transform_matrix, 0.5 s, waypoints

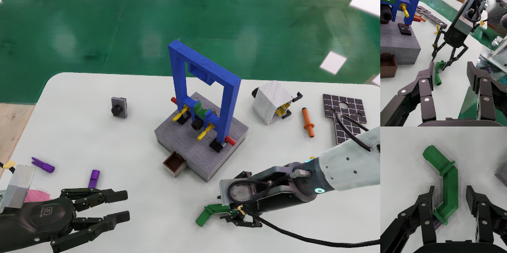R 348 -68 30, -4 50 -86, 100 9 1, 45. L 318 139 199, 25 -94 -24, -82 -34 46, 46. Camera 238 -3 651, 49 4 -87, 2 -100 -3
right matrix: -0.086 0.995 -0.042 0.348 0.859 0.095 0.504 -0.068 0.505 0.007 -0.863 0.030; gripper: 0.045
left matrix: 0.515 -0.819 0.253 0.318 -0.081 -0.341 -0.937 0.139 0.853 0.462 -0.242 0.199; gripper: 0.046

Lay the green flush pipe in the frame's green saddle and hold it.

right matrix: -0.088 0.995 -0.042 0.347 0.860 0.097 0.501 -0.061 0.503 0.008 -0.864 0.017; gripper: 0.042
left matrix: 0.515 -0.819 0.254 0.318 -0.082 -0.341 -0.936 0.139 0.853 0.461 -0.243 0.199
